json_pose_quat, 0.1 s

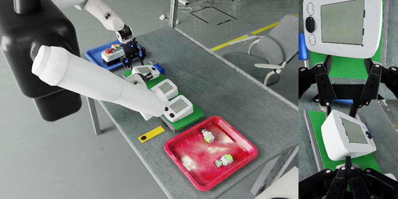R 412 65 82, 57 56 -60, 82 -33 48, 0. L 442 185 72, 18 -25 -95, -98 -1 -18, 63. Camera -60 -775 870, 37 62 -69, 86 -52 0
{"right": {"position": [0.412, 0.065, 0.082], "rotation": [0.032, -0.680, -0.579, -0.449], "gripper": 0.000}, "left": {"position": [0.442, 0.185, 0.072], "rotation": [0.024, 0.695, -0.702, 0.151], "gripper": 0.063}}

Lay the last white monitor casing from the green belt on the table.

{"right": {"position": [0.373, 0.071, 0.086], "rotation": [0.043, -0.673, -0.582, -0.454], "gripper": 0.001}, "left": {"position": [0.401, 0.174, 0.073], "rotation": [0.038, 0.692, -0.704, 0.154], "gripper": 0.062}}
